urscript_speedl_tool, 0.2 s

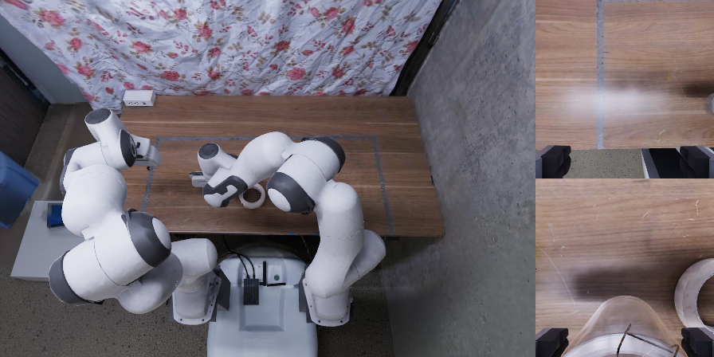R -204 1161 554, -1 100 0, 100 1 -2, 78. L -472 970 544, 1 100 -2, 100 -1 -3, 78. Camera 1257, -1 89 46, 100 1 0

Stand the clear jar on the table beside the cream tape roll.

speedl(in_tool([-0.008, -0.028, 0.081, 0.00, 0.00, 0.00]), a=5) # right
rq_move(16) # right
speedl(in_tool([0.000, 0.000, 0.000, 0.00, 0.00, 0.00]), a=5) # left
rq_move(0) # left
